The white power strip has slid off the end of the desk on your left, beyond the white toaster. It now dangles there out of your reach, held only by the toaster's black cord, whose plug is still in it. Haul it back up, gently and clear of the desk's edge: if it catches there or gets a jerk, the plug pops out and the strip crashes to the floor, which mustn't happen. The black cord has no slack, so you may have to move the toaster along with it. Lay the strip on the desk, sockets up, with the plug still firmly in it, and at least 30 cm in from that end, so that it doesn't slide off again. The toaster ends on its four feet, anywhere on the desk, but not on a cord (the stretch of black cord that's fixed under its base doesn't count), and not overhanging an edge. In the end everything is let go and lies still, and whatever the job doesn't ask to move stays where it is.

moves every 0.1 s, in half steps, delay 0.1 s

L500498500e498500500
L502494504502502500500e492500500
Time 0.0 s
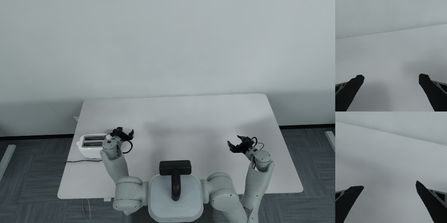C557 R601782381468556576591496541082e588766262 L424783403517557581598500479083e444780286

L504488506504504502500e484498501
L503482510504506504500e476496501
L507476512506508504500e468494500
L507470514508508504500e462492502
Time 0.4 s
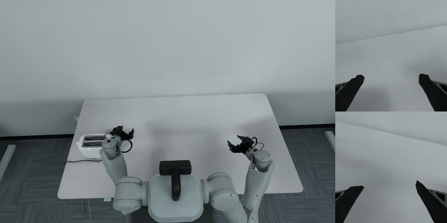C557 R601782381468556576591496541082e588766262 L425780405519554582597501476083e440780286

L511470515508510504500e456490501
L513468515506512504500e450486501
L517468515506514504500e444482502
L519464515508514506500e440478502
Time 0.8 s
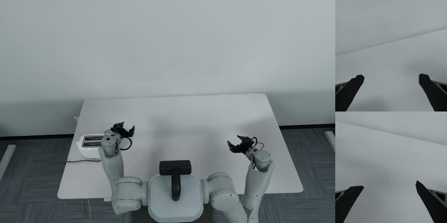C557 R601782381468556576591496541082e588766262 L428773408525550583595504469083e431777286

L521466511506514506500e436474502
L524468507504516504500e432468502
L524472505502516504500e430462502
L524478503500514504500e430456504
